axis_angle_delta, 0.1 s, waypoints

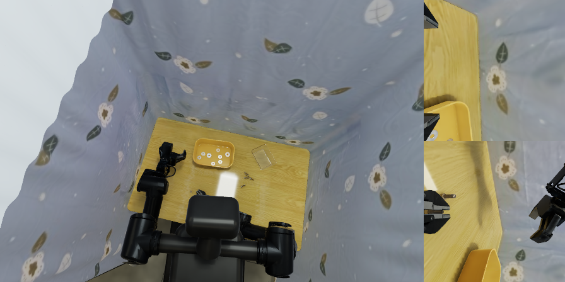R 237 71 29, 66 72 -21, 73 -68 0, 6. L 458 219 161, 80 -15 -58, -18 -98 1, 107. Camera 64 6 1420, 34 1 -94, 8 -100 2

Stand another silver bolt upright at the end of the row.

right position: 0.2 0.0 -0.2; rotation: 0.75 -0.37 -0.54 0.3; gripper: 0.1
